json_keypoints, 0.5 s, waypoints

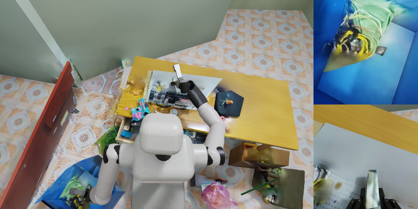R 632 -112 682, 63 15 -76, 24 -97 0, 21. L -172 518 268, -5 23 -97, 99 -12 -8, 70. Camera -155 39 1829, 45 -1 -89, 1 -100 2
{"right": {"points": [556.3, -130.1, 773.1, 627.5, -92.0, 682.0, 637.2, -132.0, 682.2]}, "left": {"points": [-165.7, 491.3, 384.4, -126.9, 513.1, 264.1, -216.3, 523.7, 271.1]}}

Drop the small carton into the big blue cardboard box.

{"right": {"points": [557.1, -132.5, 795.6, 629.3, -97.5, 704.7, 637.6, -131.8, 704.9]}, "left": {"points": [-165.4, 492.1, 384.5, -126.8, 513.2, 264.1, -216.3, 523.6, 271.2]}}
